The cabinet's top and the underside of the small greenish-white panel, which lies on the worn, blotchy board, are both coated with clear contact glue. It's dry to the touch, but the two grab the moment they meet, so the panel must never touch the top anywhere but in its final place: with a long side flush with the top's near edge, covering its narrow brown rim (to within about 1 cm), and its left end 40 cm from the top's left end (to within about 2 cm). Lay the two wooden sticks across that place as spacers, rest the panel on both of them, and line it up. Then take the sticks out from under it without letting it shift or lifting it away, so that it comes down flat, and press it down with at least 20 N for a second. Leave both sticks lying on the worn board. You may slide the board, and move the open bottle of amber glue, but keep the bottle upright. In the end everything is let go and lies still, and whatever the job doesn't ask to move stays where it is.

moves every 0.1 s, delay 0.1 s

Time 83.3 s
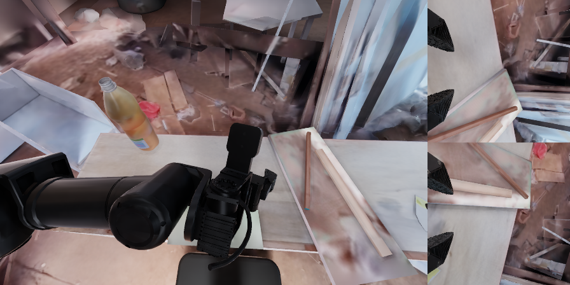C556 R619602272484574565597500524056e621505159 L524606298538570560590486459056e414562260

hold
hold
hold
hold
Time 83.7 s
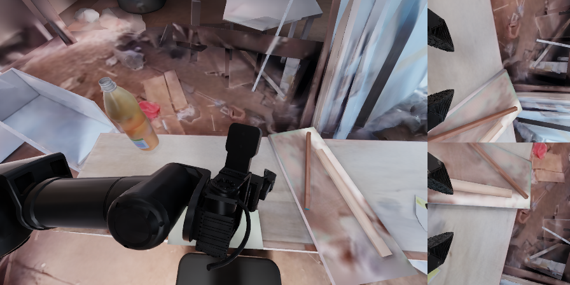C556 R619602272484574565597500524056e621505159 L524606298538570560590486459056e414562260

hold
hold
hold
hold
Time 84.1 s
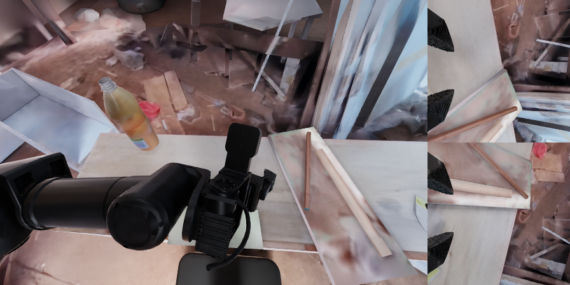C556 R619602272484574565597500524056e621505159 L524606298538570560590486459056e413562260

hold
hold
hold
hold
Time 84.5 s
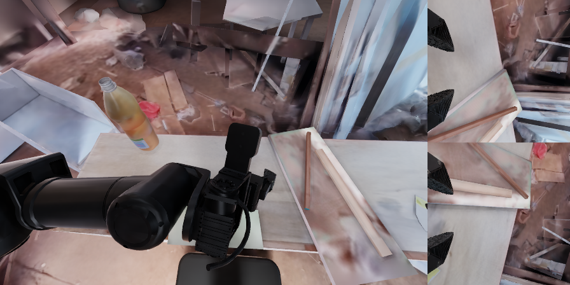C556 R619602272484574565597500524056e621505159 L524606298538570560590486459056e413562260

done
